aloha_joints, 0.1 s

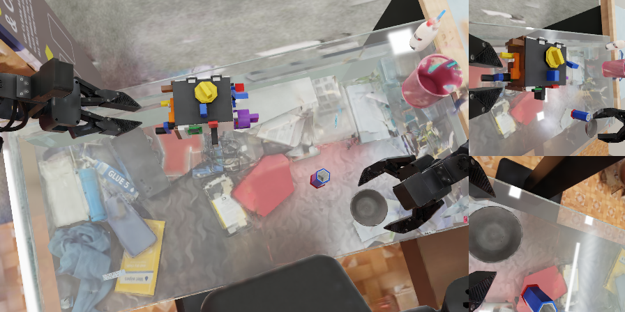R joints -57 -107 87 -136 -18 -2 55, 188 -268 24, -12 49 -87, 97 25 0, 91. L joints -78 63 -79 -97 43 14 -69, 449 148 136, -11 -73 -68, -99 16 0, 26. Camera 167 23 961, 20 -5 -98, -24 -97 0
[-1.366, 1.093, -1.371, -1.697, 0.744, 0.252, -1.210, 0.25, -1.002, -1.866, 1.520, -2.367, -0.313, -0.029, 0.953, 0.88]

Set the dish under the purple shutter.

[-1.366, 1.093, -1.371, -1.697, 0.744, 0.252, -1.210, 0.25, -0.994, -1.850, 1.531, -2.371, -0.301, -0.018, 0.935, 0.88]
